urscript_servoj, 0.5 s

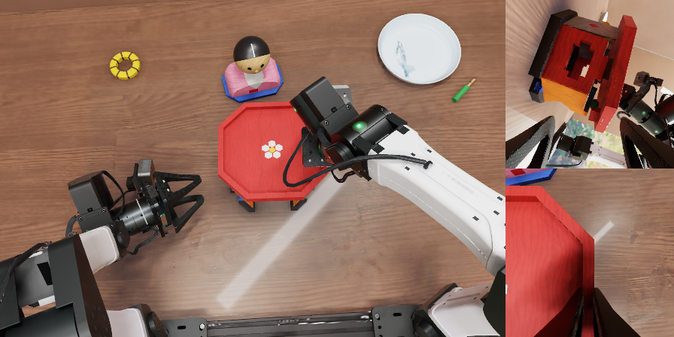R joints 34 93 69 -50 11 33, 319 -83 126, 39 -2 -92, -3 -100 1, 10. L joints 17 89 18 14 77 -51, 255 156 98, 40 -90 -16, 33 -2 94, 59. Camera 30 52 850, 33 0 -94, -6 -100 -2
servoj([0.5868, 1.6208, 1.2068, -0.8726, 0.1982, 0.5839]) # right
rq_move(227) # right
servoj([0.2897, 1.5590, 0.3198, 0.2503, 1.3477, -0.8836]) # left
rq_move(93) # left

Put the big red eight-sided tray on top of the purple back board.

servoj([0.5893, 1.6083, 1.1941, -0.8694, 0.2011, 0.5868]) # right
rq_move(255) # right
rq_move(90) # left
